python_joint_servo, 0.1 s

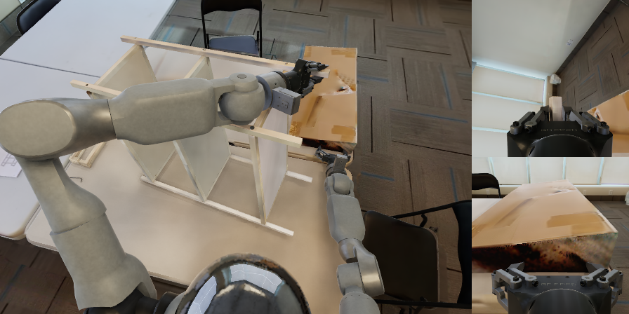R joints -25 79 1 38 29 -10 5, 837 -251 27, 91 1 -41, 1 -100 1, 102. L joints 107 61 -84 -99 -60 18 1, 632 -83 602, 76 -60 -25, -35 -5 -94, 22. Camera -2 7 1104, 53 12 -84, 23 -97 1
right.servo_j([-0.431, 1.371, 0.023, 0.662, 0.504, -0.171, 0.091])
right.gripper.move(0.102)
left.servo_j([1.865, 1.060, -1.468, -1.730, -1.045, 0.310, 0.019])
left.gripper.move(0.022)

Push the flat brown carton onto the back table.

right.servo_j([-0.410, 1.380, 0.019, 0.623, 0.501, -0.158, 0.083])
left.servo_j([1.861, 1.059, -1.472, -1.723, -1.040, 0.304, 0.013])
left.gripper.move(0.000)
